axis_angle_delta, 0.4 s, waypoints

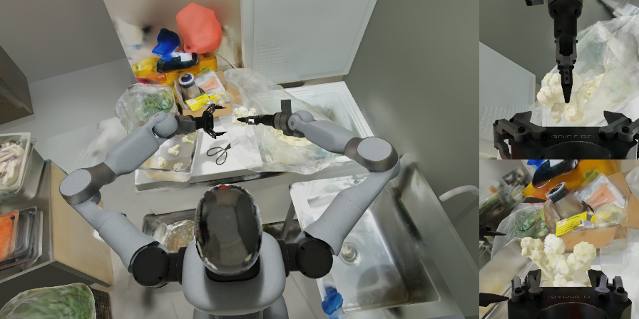R 665 -77 228, 52 75 -42, 54 -67 -52, 67. L 628 -4 267, 42 -80 -42, -66 4 -75, 102. Camera -195 -17 1185, 55 -2 -83, -7 -100 -2

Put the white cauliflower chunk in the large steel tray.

right position: 0.0 0.0 0.0; rotation: 0.05 -0.35 0.94 0.1; gripper: 2.6
left position: 4.1 -6.9 -2.9; rotation: -0.18 -0.21 0.96 0.4
